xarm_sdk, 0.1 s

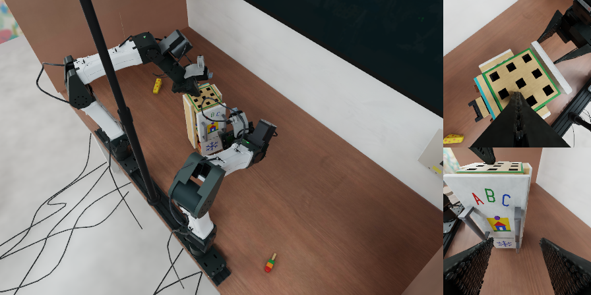R 318 -34 202, 21 90 -39, 97 -22 0, 74. L 294 116 286, 41 -40 -82, -70 -71 -1, 0. Camera -168 -549 1070, 38 44 -81, 76 -65 0
right.set_servo_cartesian([317.6, -34.5, 202.1, -179.7, -67.0, 76.8])
right.set_gripper_position(688)
left.set_servo_cartesian([294.3, 116.2, 286.4, -179.6, -34.8, -44.6])
left.set_gripper_position(0)

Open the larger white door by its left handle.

right.set_servo_cartesian([289.2, -36.9, 198.6, -178.0, -66.9, 75.4])
right.set_gripper_position(385)
left.set_servo_cartesian([289.0, 123.5, 257.9, -181.2, -28.9, -42.8])
